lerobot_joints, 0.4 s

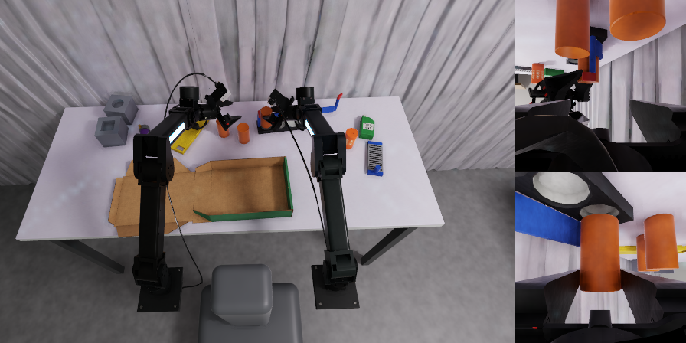R joints 3 161 131 -18 -46 -37, 630 -80 91, 42 76 -50, -87 49 1, 46. L joints -8 147 115 -9 48 33, 601 47 149, 42 -81 -40, 89 45 1, 74. Camera -159 -43 1004, 50 1 -87, -1 -100 -2
{"right_j1.pos": 3.2, "right_j2.pos": 160.5, "right_j3.pos": 131.5, "right_j4.pos": -18.1, "right_j5.pos": -46.3, "right_j6.pos": -36.7, "right_grip.pos": 55, "left_j1.pos": -7.5, "left_j2.pos": 146.9, "left_j3.pos": 115.2, "left_j4.pos": -8.8, "left_j5.pos": 48.4, "left_j6.pos": 33.0, "left_grip.pos": 89}

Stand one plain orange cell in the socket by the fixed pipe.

{"right_j1.pos": 3.3, "right_j2.pos": 162.1, "right_j3.pos": 131.7, "right_j4.pos": -18.1, "right_j5.pos": -45.3, "right_j6.pos": -36.1, "right_grip.pos": 0, "left_j1.pos": -7.5, "left_j2.pos": 146.9, "left_j3.pos": 115.2, "left_j4.pos": -8.8, "left_j5.pos": 48.4, "left_j6.pos": 33.0, "left_grip.pos": 87}
